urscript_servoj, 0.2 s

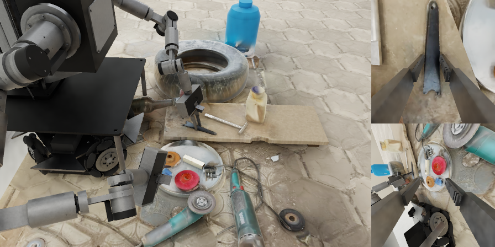R joints 112 -29 -126 -98 100 55 30, 310 -290 201, 25 67 -70, -24 -66 -71, 46. L joints 30 79 18 -84 -43 59 -69, 404 130 58, 27 -12 -96, -40 -92 0, 28. Camera 418 -939 970, -5 76 -64, 100 7 0
servoj([1.9558, -0.5027, -2.1907, -1.7177, 1.7433, 0.9679, 0.5319]) # right
rq_move(129) # right
servoj([0.5312, 1.3858, 0.3084, -1.4597, -0.7466, 1.0234, -1.1968]) # left
rq_move(178) # left

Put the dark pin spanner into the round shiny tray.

rq_move(255) # left
